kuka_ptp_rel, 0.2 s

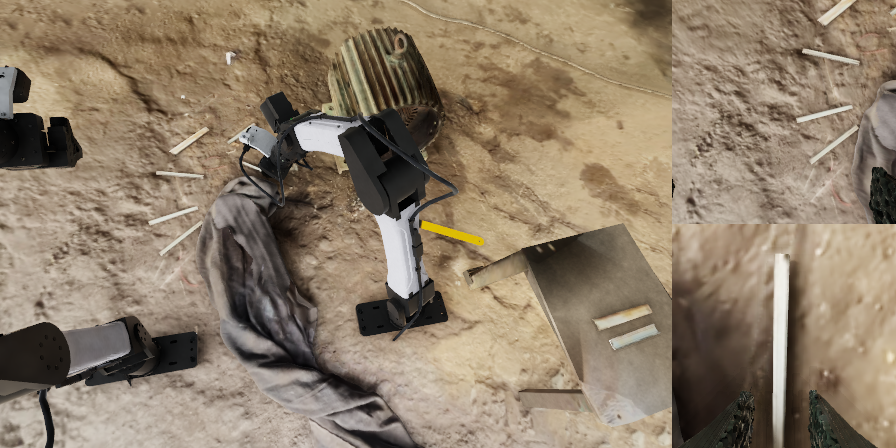R joints 27 122 81 -26 -13 -29, 409 -16 21, 24 37 -90, 85 -53 1, 29. L joints 12 77 99 -85 6 11, 272 307 320, 46 0 -89, -1 -100 -1, 94. Camera -103 -22 778, 40 -16 -90, -18 -98 10

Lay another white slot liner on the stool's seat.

R: PTP_REL {A1 -0.04, A2 0.11, A3 0.28, A4 -0.30, A5 -0.11, A6 -0.01}
R: GRIP(29.0)
